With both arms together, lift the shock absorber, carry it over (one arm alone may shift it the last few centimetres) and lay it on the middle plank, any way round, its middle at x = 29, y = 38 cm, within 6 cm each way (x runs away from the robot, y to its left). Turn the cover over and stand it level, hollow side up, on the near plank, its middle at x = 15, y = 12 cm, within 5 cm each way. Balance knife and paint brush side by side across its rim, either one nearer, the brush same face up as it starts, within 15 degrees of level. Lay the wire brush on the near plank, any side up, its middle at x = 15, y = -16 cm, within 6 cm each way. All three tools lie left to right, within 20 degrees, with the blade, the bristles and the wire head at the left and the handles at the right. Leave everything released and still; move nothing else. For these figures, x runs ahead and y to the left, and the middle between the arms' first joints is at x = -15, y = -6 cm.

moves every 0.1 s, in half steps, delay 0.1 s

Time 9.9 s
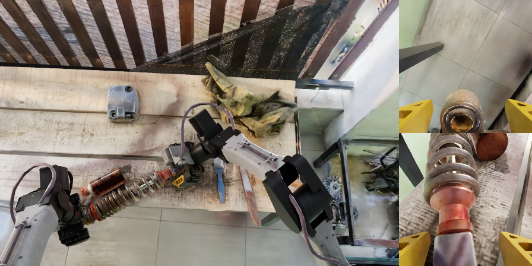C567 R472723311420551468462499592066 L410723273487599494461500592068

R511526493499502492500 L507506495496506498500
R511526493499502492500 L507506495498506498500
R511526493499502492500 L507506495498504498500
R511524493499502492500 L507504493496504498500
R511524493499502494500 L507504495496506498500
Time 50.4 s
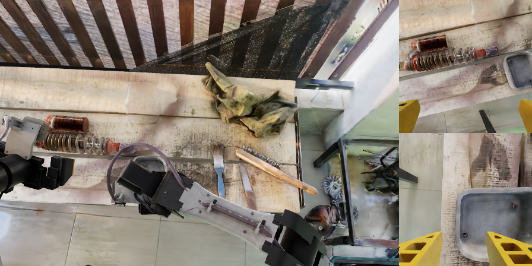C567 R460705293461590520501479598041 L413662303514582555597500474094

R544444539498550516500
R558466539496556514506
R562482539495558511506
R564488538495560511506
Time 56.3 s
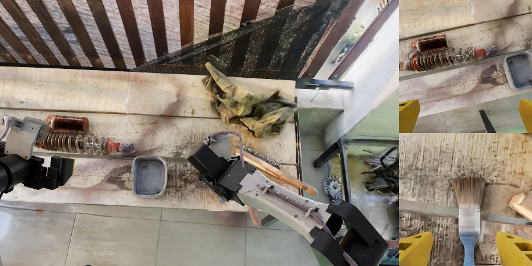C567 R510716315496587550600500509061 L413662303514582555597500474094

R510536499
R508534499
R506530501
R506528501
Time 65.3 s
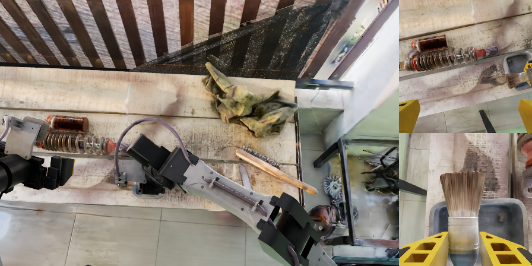C567 R457710302450586507500492600027 L413662303514582555597500474094

R497516492
R495514493
R494512495
R494516495
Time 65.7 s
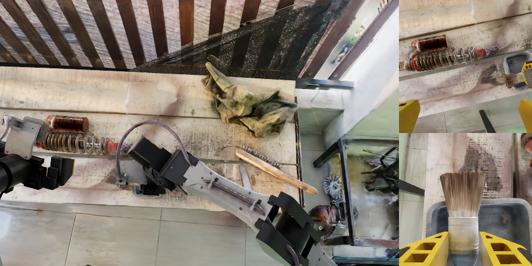C567 R457712302450586507499492600027 L413662303514582555597500474094

R497520494
R497518494
R497518494
R499522494
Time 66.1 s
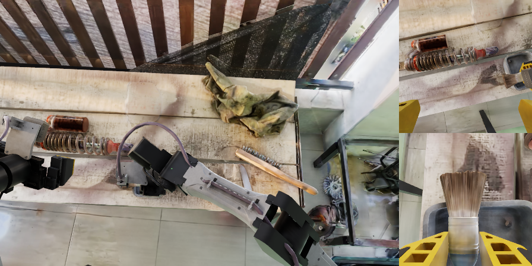C567 R456714302449586507499492600027 L413662303514582555597500474094

R500500500500500500490
R500500500500500500490
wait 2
R500502500500500500516
R500500500500500500516
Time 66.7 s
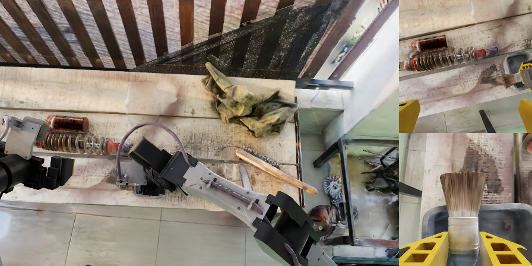C567 R456714302448585507499492600028 L413662303514582555597500474094

R500500500500500500514
hold
hold
hold
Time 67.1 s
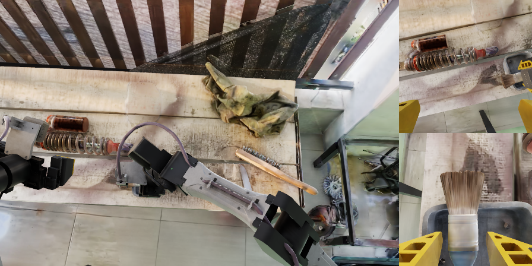C567 R456714302448585507499492600042 L413662303514582555597500474094

R504460502
R505418507500502500500
R511398509504510504500
R512390516509518513500
R543414507505532511500
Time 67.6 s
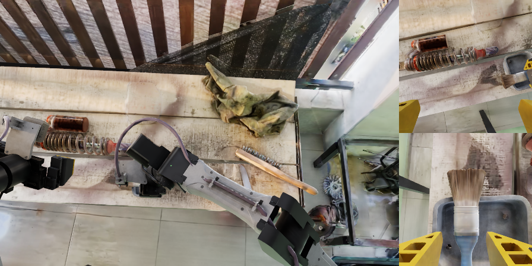C567 R458709301452588505500494600042 L413662303514582555597500474094

R564418501505540511500
R576426501505550513500
R586440502505554513500
R592454503503558510506
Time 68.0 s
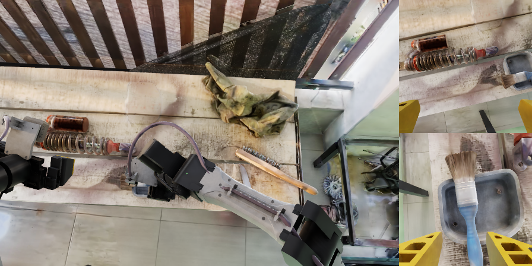C567 R469704298452586515519494598042 L413662303514582555597500474094

R594462505503560508506
R592462507503560508500
R592462507505560511500
R592460507505560511500
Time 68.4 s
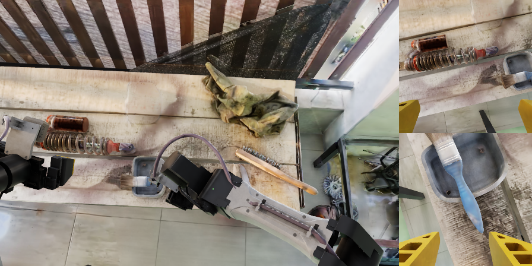C567 R484704296458587527544494590047 L413662303514582555597500474094

R592462507505560511500
R592462507507560511505
R592466507507562511505
R592468507507562513500
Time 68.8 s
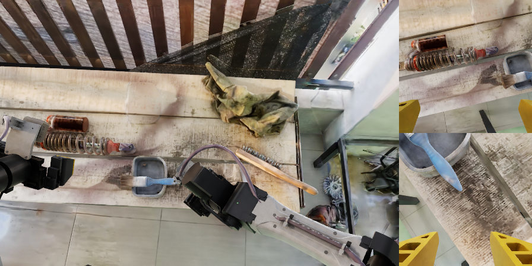C567 R499703294466587537566494575051 L413662303514582555597500474094

R592468507509562513500
R594470505507562511500
R594472505507560511500
R596476505507560511505
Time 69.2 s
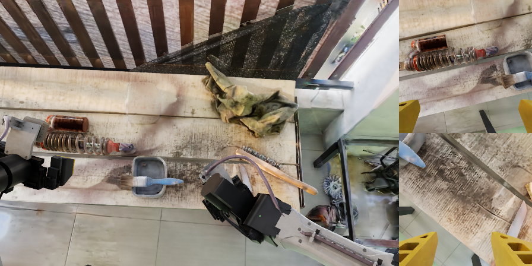C567 R511703292474586544582495557051 L413662303514582555597500474094

R596478503507560509505
R588488502509556509500
R578496503509552509500
R564510505509542507500
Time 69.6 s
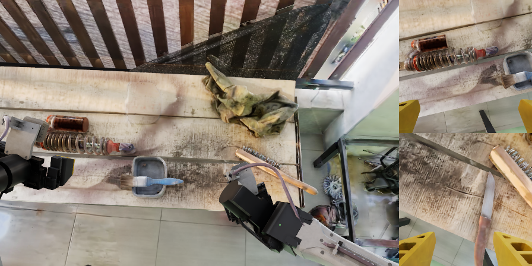C567 R527704290487586550595496532056 L413662303514582555597500474094

R547516508509534507500
R533510508509524507500
R521506510507518507500
R513502512509512507500
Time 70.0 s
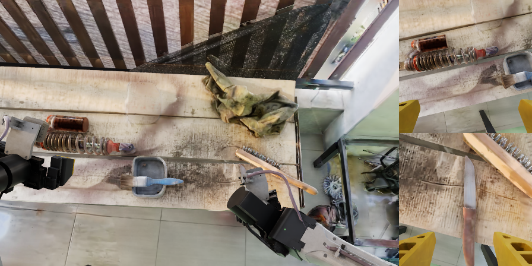C567 R532709289492586551598496521056 L413662303514582555597500474094

R509502511509510505500
R511506509508508503500
R509504509508506503500
R509506509506506501500
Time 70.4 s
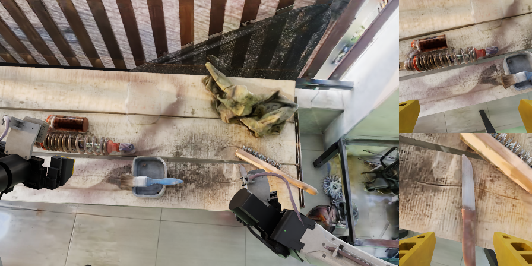C567 R532712290491585552598498519056 L413662303514582555597500474094

R509508509504506498500
R507508509504506498500
R509504509506506501500
R509498509506506501500
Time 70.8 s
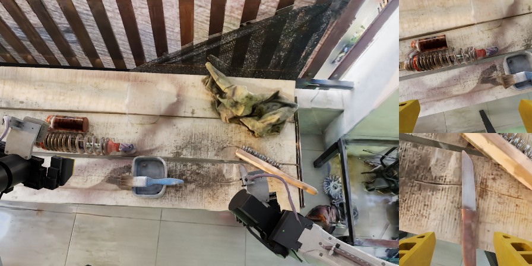C567 R532714290491585552598498519056 L413662303514582555597500474094

R509492509506506501500
R507490509506506501500
R507490509506506501500
R507490509506506501500
R507490511506506501500
R507490511506506501500
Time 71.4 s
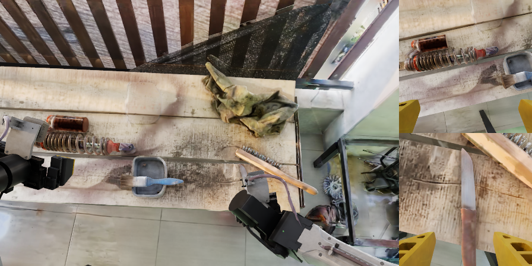C567 R533715290491585553598498519056 L413662303514582555597500474094

R507490509504506500500
R505490509504504500500
R505492509504504500500
R505490507504504500500
R505492507504504500500
R505490507504504500500
R505492507504504500500
R505492507504504500500
R505492507
R503492506
R505492507
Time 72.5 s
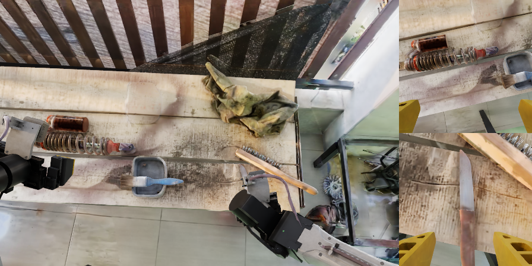C567 R533715290492584553598498518056 L413662303514582555597500474094

R503492506
R503492506
R503492506
R501492506
R502492504
R502492504
R503510506504500502500
R507526509
R511540505500498498500
